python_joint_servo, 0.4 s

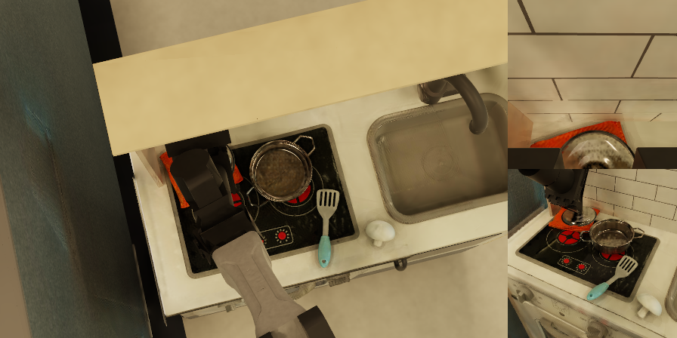R joints 15 112 66 2 12 10, 467 97 35, 73 -1 -68, -1 -100 1, 13. Camera 191 89 1438, 18 -4 -98, -24 -97 0
arm.servo_j([0.260, 1.957, 1.153, 0.035, 0.202, 0.177])
arm.gripper.move(0.013)

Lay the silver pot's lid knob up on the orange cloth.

arm.servo_j([0.254, 1.973, 1.164, 0.029, 0.183, 0.178])
arm.gripper.move(0.032)
